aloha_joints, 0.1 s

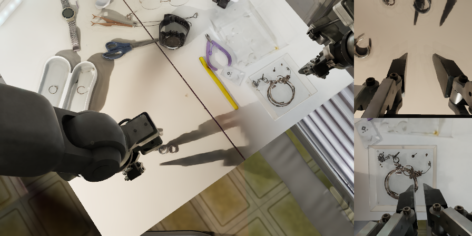R joints -98 -58 26 97 108 -21 -26, 492 -337 99, 18 15 -97, 64 -77 0, 13. L joints -61 -69 108 -128 -126 26 -24, 300 37 36, 10 -18 -98, -87 -49 0, 32. Camera 160 0 866, 27 -6 -96, -2 -100 6
[-1.060, -1.205, 1.889, -2.229, -2.204, 0.459, -0.412, 0.36, -1.710, -1.006, 0.461, 1.696, 1.880, -0.364, -0.457, 0.15]

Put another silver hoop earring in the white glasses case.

[-1.066, -1.185, 1.907, -2.203, -2.166, 0.478, -0.369, 0.37, -1.710, -1.007, 0.460, 1.696, 1.881, -0.364, -0.457, 0.16]
